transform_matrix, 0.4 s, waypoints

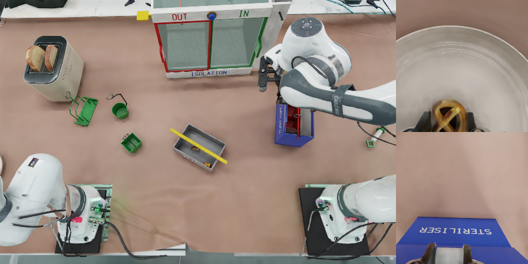R 365 -266 241, -2 -14 -99, 99 -16 0, 28. L 137 999 21, 18 11 -98, 50 -87 0, 36. Camera -50 34 1037, 33 1 -94, -1 -100 -1
right matrix: 0.156 0.988 -0.019 0.365 0.978 -0.157 -0.137 -0.266 -0.139 0.003 -0.990 0.241; gripper: 0.028
left matrix: 0.847 0.500 0.180 0.137 0.489 -0.866 0.107 0.999 0.210 -0.003 -0.978 0.021; gripper: 0.036

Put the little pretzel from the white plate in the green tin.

right matrix: 0.155 0.988 -0.017 0.356 0.984 -0.156 -0.092 -0.325 -0.094 -0.002 -0.996 0.255; gripper: 0.000
left matrix: 0.847 0.500 0.179 0.137 0.490 -0.866 0.103 0.996 0.207 0.001 -0.978 0.024; gripper: 0.000
